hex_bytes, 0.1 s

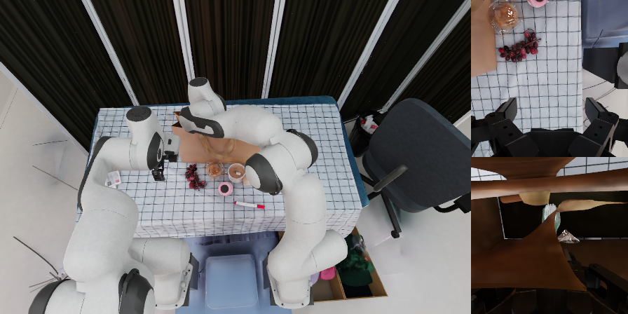R -141 1053 675, -2 99 -12, 100 1 -6, 28. L -271 919 452, -1 100 -3, -1 -3 -100, 85. Camera 1227, 0 88 48, 100 0 0

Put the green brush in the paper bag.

8018017FB800800800795800800800800800800003
